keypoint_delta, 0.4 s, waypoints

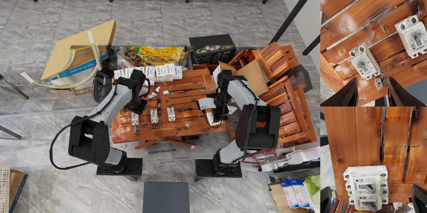R 259 811 388, -12 99 -5, -15 3 99, 97. L -115 779 386, 1 99 11, 92 3 -39, 37. Camera 883, 0 89 46, 100 0 0

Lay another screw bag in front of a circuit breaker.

R504500498501502497496499506 L535498607507497462542501520
